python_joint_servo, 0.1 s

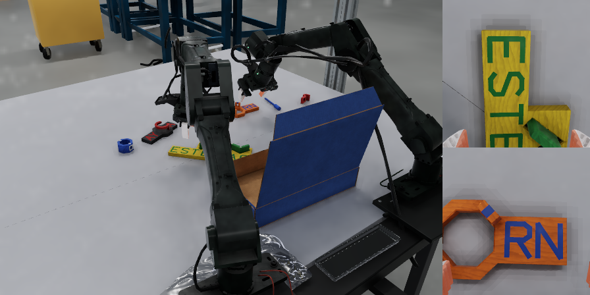R joints 9 144 126 -40 3 9, 607 -216 66, 51 1 -86, -2 -100 -3, 83. L joints -19 150 149 -81 -3 -66, 490 99 84, 14 2 -99, 68 -73 8, 61. Camera -404 589 625, 71 -48 -51, -56 -83 0
right.servo_j([0.154, 2.521, 2.194, -0.701, 0.055, 0.153])
right.gripper.move(0.083)
left.servo_j([-0.331, 2.623, 2.592, -1.418, -0.057, -1.143])
left.gripper.move(0.061)

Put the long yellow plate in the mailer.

right.servo_j([0.154, 2.539, 2.195, -0.701, 0.091, 0.173])
right.gripper.move(0.084)
left.servo_j([-0.331, 2.623, 2.591, -1.417, -0.060, -1.143])
left.gripper.move(0.062)
